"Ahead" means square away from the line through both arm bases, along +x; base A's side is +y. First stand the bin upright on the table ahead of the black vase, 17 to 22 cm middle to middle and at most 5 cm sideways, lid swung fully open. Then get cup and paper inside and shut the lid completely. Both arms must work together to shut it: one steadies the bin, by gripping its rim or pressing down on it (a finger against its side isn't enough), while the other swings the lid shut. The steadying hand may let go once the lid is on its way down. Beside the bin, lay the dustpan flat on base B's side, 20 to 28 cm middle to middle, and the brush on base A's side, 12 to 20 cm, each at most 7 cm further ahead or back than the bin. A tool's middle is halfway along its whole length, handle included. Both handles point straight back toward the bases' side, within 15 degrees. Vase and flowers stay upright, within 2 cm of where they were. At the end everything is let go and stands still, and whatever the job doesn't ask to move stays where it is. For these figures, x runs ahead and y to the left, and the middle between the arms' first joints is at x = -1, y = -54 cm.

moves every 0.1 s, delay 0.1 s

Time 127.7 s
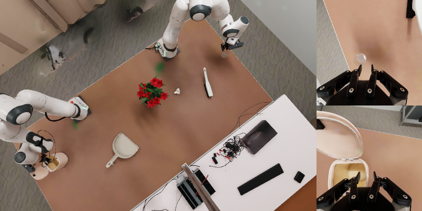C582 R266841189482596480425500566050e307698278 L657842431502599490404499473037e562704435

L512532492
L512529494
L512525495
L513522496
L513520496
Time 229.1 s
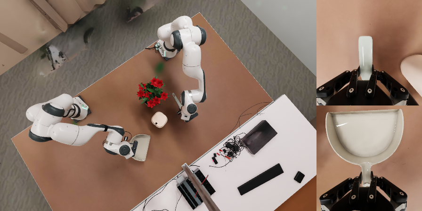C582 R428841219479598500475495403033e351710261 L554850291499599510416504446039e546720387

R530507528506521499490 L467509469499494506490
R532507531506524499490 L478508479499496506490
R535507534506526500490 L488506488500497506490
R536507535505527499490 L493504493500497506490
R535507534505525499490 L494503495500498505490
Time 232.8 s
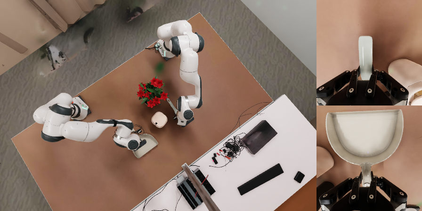C582 R449846241488598516418500442033e360716261 L545852283494599510420501441039e545726380

R498498502
R498498501
R497498501
R497498501
R497498501
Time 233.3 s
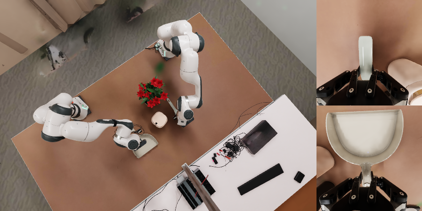C582 R449846242488598516418500442033e360716261 L545852282493599509419500441039e545726380

R497498501
R497498501
R498498501
R498498500
R499498499
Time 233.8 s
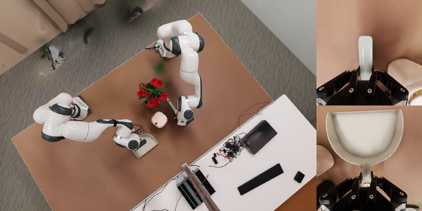C582 R449846242488598517419500441033e360716261 L545852282493599509419500441039e545726380

R499498499
R499505498 L500507500
R500510497 L500512500
R500514497 L500516500
R501516497 L501517500
R502516496 L501514500
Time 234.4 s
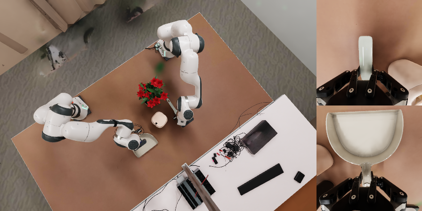C582 R448848242487597518419500441033e361716260 L544855282492599509419499441039e546727379

R503515495 L502511500
R503514495 L503509500
R503513494 L503508500
R503513494 L503509500
R503510493 L503507500
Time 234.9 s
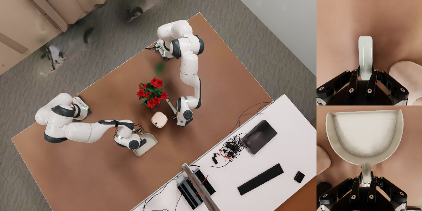C582 R448852243487597519419500441033e362718259 L544859282492599509419499441039e546729378

R503508493 L504505500
R502507493 L504502500
R502507493 L504502500
R502507493 L504502500
R502507493 L504502500
R502507493 L504502500
R501506493 L504502500
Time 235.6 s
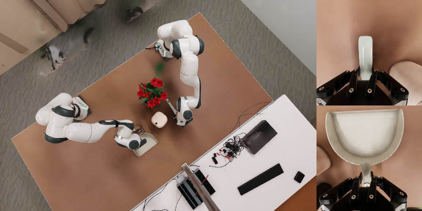C582 R449853243488597519419501442033e363718258 L544860282492599509420499441039e546730378

R500504494 L504502500
R499502496 L503502500
R499501497 L502502500
R499501498 L501502500
R499501498 L501502500
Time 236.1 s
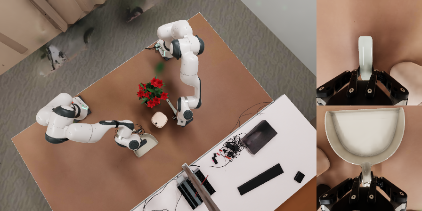C582 R449854242488598518419501441033e363719258 L545860282492599509419499441039e546730378

R499501498 L501502500
R499501498 L501502500
L501502500
hold
hold
hold
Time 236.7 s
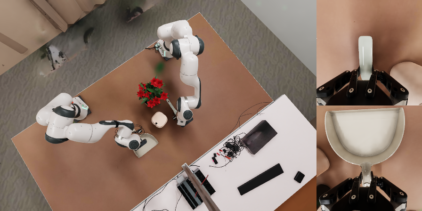C582 R449854241488598517419501441033e363719258 L545860282492599509419499441039e546730377

hold
hold
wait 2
R500500500500501501520 L501501500501499499518
R500500500500501501520 L501501500501498499518
R500500500500501501520 L501501500501499499518
